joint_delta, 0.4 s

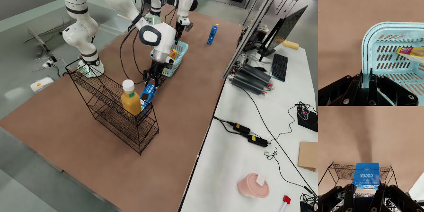R joints 2 11 -1 -116 -34 121 -67, 578 -621 212, -2 -50 -86, 100 -4 0, 53. L joints -24 33 -28 -93 15 126 -55, 483 16 165, 0 -9 -100, 2 -100 9, 19. Camera 860 -1146 865, -22 54 -81, 88 47 7

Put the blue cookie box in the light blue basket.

R499482506506537477485461 L500500500500500500500481
